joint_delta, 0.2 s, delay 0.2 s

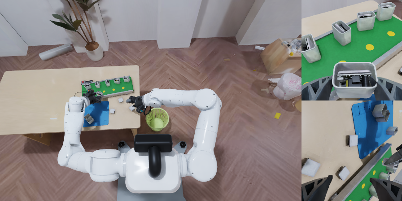R joints 12 -74 -37 -93 6 -6 11, 435 152 175, 17 69 -70, 12 69 71, 53. L joints 76 -36 -81 -74 -30 31 -39, 536 405 112, 69 -32 -65, -42 -91 0, 47. Camera -83 3 1227, 46 1 -89, 0 -100 -1

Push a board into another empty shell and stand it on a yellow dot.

R377582619400850812442501 L404405495649522523632494
